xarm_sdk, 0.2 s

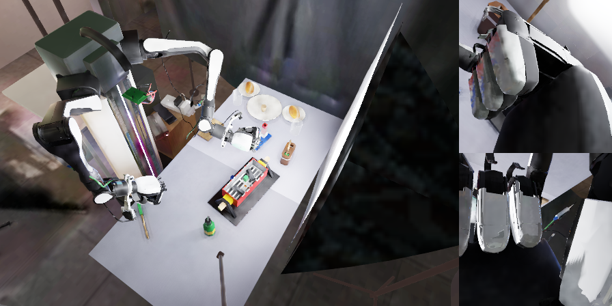R 257 -262 54, -27 19 -94, -58 -81 0, 39, tips 32 102 73, 35 37 78, 22 74 4, 40 70 -7, 51 71 -24. L 486 231 92, 13 65 -75, 98 -21 -1, 19, tips 36 -91 81, 36 -45 82, 20 -70 21, 33 -71 6, 48 -69 -7. Camera 799 -554 1161, -28 49 -83, 87 50 0
right.set_servo_cartesian([257.3, -261.8, 53.7, 179.7, 19.2, -35.6])
right.set_gripper_position(341)
right.move_thumb(32.4, 101.8, 73.0)
right.move_index(34.6, 36.6, 78.4)
right.move_middle(22.3, 74.3, 4.5)
right.move_ring(39.7, 70.2, -7.0)
right.move_little(51.3, 71.3, -23.7)
left.set_servo_cartesian([485.8, 231.3, 92.3, -179.2, -41.5, 77.4])
left.set_gripper_position(158)
left.move_thumb(35.6, -91.1, 81.0)
left.move_index(35.9, -45.3, 82.0)
left.move_middle(19.6, -69.9, 20.8)
left.move_ring(32.8, -70.7, 6.2)
left.move_little(47.8, -69.3, -7.2)

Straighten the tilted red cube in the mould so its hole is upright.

right.set_servo_cartesian([255.6, -262.8, 52.2, 179.6, 19.2, -35.9])
right.set_gripper_position(390)
right.move_thumb(32.5, 101.1, 72.9)
right.move_index(34.6, 37.3, 78.2)
left.set_servo_cartesian([486.1, 231.5, 92.4, -179.2, -41.6, 77.5])
left.set_gripper_position(0)
